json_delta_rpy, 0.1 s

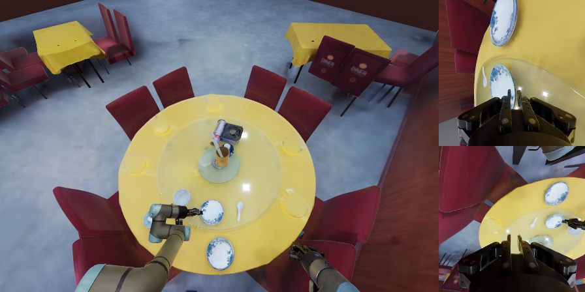R 369 -303 407, 46 1 -89, -1 100 0, 19. L 544 163 55, 13 -76 -64, -11 63 -77, 17. Camera 312 24 1224, 55 3 -83, 5 -100 0

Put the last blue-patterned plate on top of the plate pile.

{"left": {"position": {"x": -0.2, "y": -0.9, "z": -0.6}}}
